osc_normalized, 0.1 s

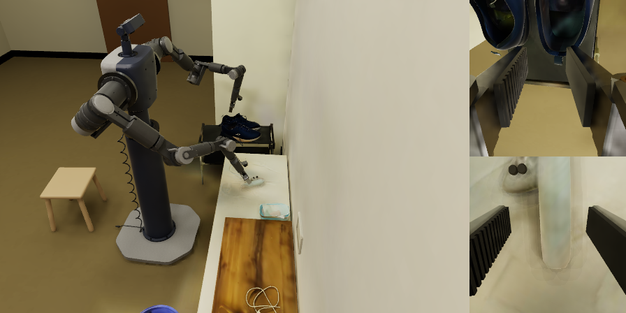R 560 62 40, 40 24 -88, 49 -87 -1, 58. L 377 623 183, -24 23 -94, 5 -97 -25, 30. Camera 723 -1500 1331, -12 80 -59, 99 15 0

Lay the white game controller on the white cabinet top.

[-0.062, -0.058, 0.101, 0.000, 0.000, 0.000, -0.61, 0.000, 0.000, 0.000, 0.000, 0.000, 0.000, 0.15]
